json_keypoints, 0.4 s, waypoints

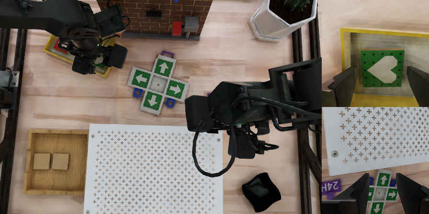R -78 -110 216, -20 44 -88, 1 89 45, 28. L 132 183 24, -1 1 -100, 29 96 1, 53. Camera -116 -12 742, 14 0 -99, 3 -100 0
{"right": {"points": [-54.6, -163.1, 321.6, -78.2, -132.0, 205.7, -77.9, -88.9, 227.2]}, "left": {"points": [133.2, 181.4, 144.3, 142.7, 217.5, 24.6, 121.8, 147.8, 24.0]}}

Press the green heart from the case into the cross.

{"right": {"points": [-55.1, -163.9, 322.1, -78.9, -132.7, 206.2, -78.7, -89.9, 227.5]}, "left": {"points": [134.5, 180.8, 142.7, 141.2, 209.0, 22.9, 125.1, 155.6, 22.4]}}
